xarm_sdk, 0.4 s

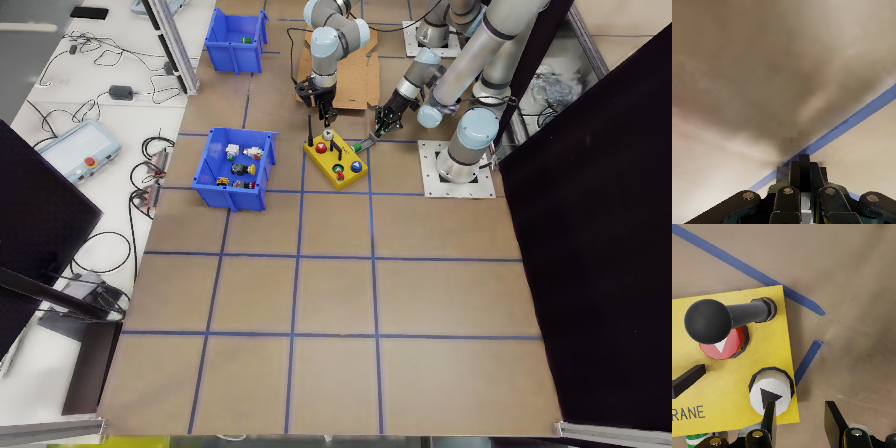R 480 243 102, -1 1 -100, 49 -87 -1, 36. L 279 232 29, 45 35 -82, -60 80 1, 9. Camera 465 1133 1020, -3 -46 -89, -100 -1 3
right.set_servo_cartesian([479.8, 243.4, 102.5, -179.5, 0.1, 29.5])
right.set_gripper_position(353)
left.set_servo_cartesian([279.5, 232.4, 28.8, 179.6, 34.7, -143.2])
left.set_gripper_position(86)

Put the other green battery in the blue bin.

right.set_servo_cartesian([364.0, 297.5, 83.3, -179.6, 0.2, 35.8])
right.set_gripper_position(358)
left.set_servo_cartesian([279.7, 232.4, 28.8, 179.6, 34.7, -143.2])
left.set_gripper_position(2)
